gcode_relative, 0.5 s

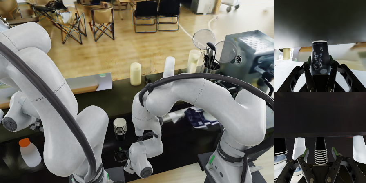R 378 107 62, 86 18 -47, -20 98 0, 90. L 504 522 392, 84 -28 -47, 30 95 -1, 70. Camera -462 205 1209, 76 -15 -63, -18 -98 1

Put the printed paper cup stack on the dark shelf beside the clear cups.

T1 G91 G1 X0.0 Y0.0 Z0.0 A0.0 B0.0 C0.0 S90.5
T2 G91 G1 X-77.8 Y26.7 Z11.5 A0.1 B0.2 C-0.2 S30.1
